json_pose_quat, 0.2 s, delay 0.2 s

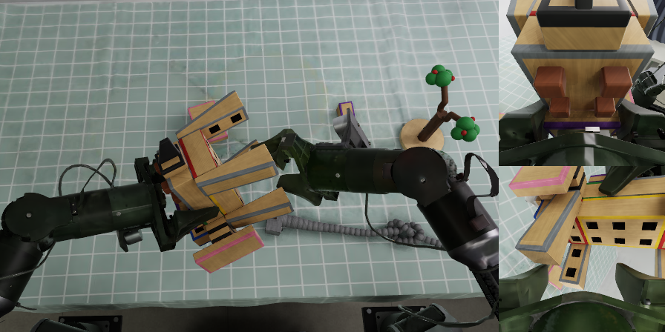R 234 -52 285, 28 77 -57, 25 52 82, 79. L 197 51 284, 28 -90 -34, -92 -35 19, 63. Camera 3 -12 856, 38 -1 -93, -3 -100 0
{"right": {"position": [0.234, -0.052, 0.285], "rotation": [0.069, 0.177, 0.869, 0.457], "gripper": 0.079}, "left": {"position": [0.197, 0.051, 0.284], "rotation": [0.384, 0.704, -0.419, 0.425], "gripper": 0.063}}

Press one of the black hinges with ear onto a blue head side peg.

{"right": {"position": [0.234, -0.053, 0.280], "rotation": [0.067, 0.180, 0.871, 0.452], "gripper": 0.078}, "left": {"position": [0.178, 0.063, 0.264], "rotation": [0.391, 0.714, -0.328, 0.479], "gripper": 0.022}}
